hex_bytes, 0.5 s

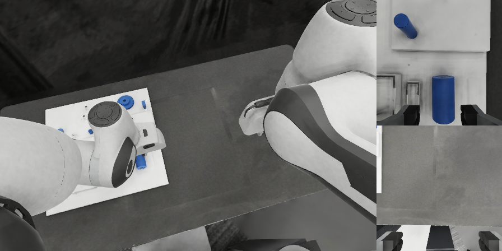R 198 474 228, 2 100 -3, 96 -1 29, 78. L -169 718 241, 2 100 2, 96 -2 27, 40. Camera 790, -1 90 43, 100 1 0

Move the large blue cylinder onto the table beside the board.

8008008008008008000128068378778048027F87B4
